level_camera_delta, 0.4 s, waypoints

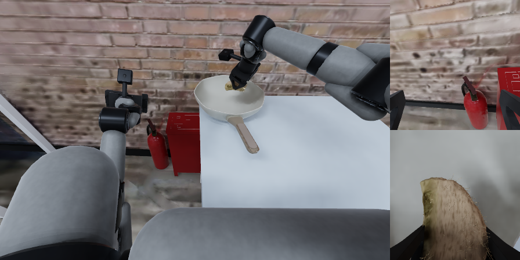R 179 333 591, -5 92 40, 62 -29 73, 49. L -247 355 519, -19 35 92, 97 21 12, 89. Base. Camera 478, 0 72 70, 100 0 0

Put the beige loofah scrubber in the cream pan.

R483552516499490495460 L500500500500500500500 B500500500
